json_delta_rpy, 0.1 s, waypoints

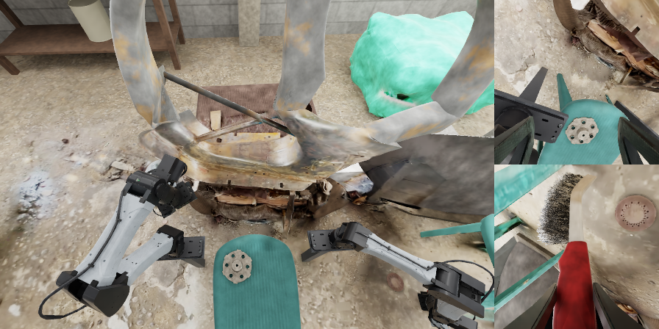R -213 -785 254, 30 -59 -75, 13 81 -57, 31. L 121 258 677, 19 -8 -98, 45 -88 16, 74. Camera -160 48 1379, 52 -3 -86, -5 -100 0

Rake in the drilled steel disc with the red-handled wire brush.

{"right": {"position": {"x": -0.6, "y": 0.5, "z": -10.7}, "rotation": {"roll": -0.6, "pitch": -5.1, "yaw": -1.5}, "grip": 0.00}, "left": {"position": {"x": 2.9, "y": 2.0, "z": 3.7}, "rotation": {"roll": -0.4, "pitch": -0.7, "yaw": -0.4}}}
